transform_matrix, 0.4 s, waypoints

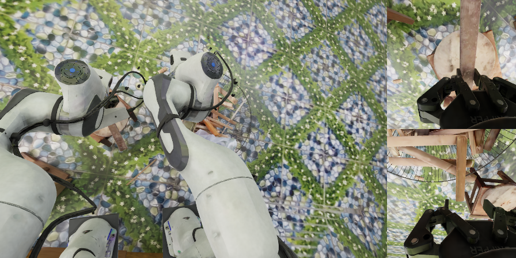R 607 -91 421, 18 25 -95, -79 61 1, 73. L 527 140 352, -1 1 -100, -42 91 1, 29. Camera 338 -24 1112, 14 -26 -95, -4 -97 26
right matrix: -0.584 -0.792 0.180 0.607 -0.751 0.611 0.250 -0.091 -0.308 0.011 -0.951 0.421; gripper: 0.073
left matrix: -0.907 -0.420 -0.006 0.527 -0.420 0.907 0.012 0.140 0.000 0.013 -1.000 0.352; gripper: 0.029

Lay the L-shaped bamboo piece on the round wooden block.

right matrix: -0.579 -0.793 0.187 0.613 -0.748 0.609 0.265 -0.086 -0.324 0.014 -0.946 0.424; gripper: 0.074
left matrix: -0.913 -0.408 -0.004 0.527 -0.408 0.913 0.000 0.137 0.003 0.001 -1.000 0.359; gripper: 0.000
